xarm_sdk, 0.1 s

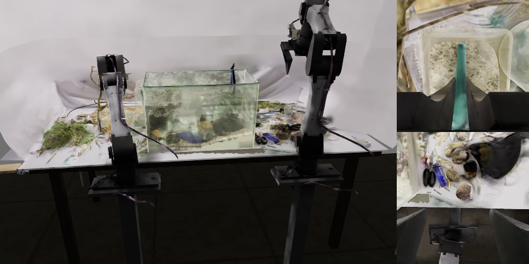R 277 -352 301, 47 1 -88, 1 -100 -1, 87. L 555 398 80, 54 -15 -83, -23 -97 2, 14. Camera -911 157 578, 91 -9 -40, -10 -100 0
right.set_servo_cartesian([277.0, -351.6, 300.8, -179.3, -27.9, 0.2])
right.set_gripper_position(850)
left.set_servo_cartesian([554.7, 398.2, 79.6, 178.5, -33.8, -12.5])
left.set_gripper_position(135)

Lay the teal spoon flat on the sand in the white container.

right.set_servo_cartesian([277.1, -351.6, 300.9, -179.3, -27.9, 0.2])
left.set_servo_cartesian([554.2, 394.0, 75.0, 179.3, -33.4, -12.2])
left.set_gripper_position(0)
